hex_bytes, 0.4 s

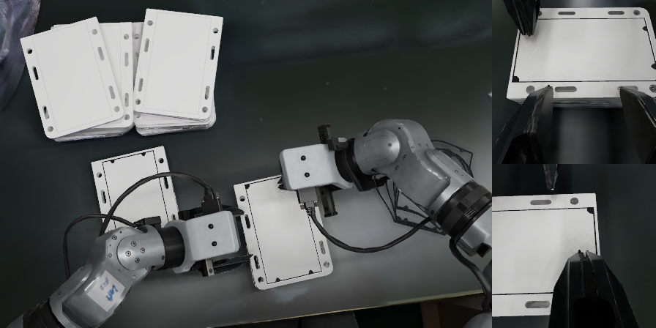R 53 805 102, -67 72 -15, -21 1 98, 0. L -7 802 34, 77 62 16, 21 -1 -98, 51. Camera 869, 0 99 16, 100 0 0

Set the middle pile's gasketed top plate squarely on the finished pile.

6925B165281957D83AFFF7D88017B98007857FA5FB
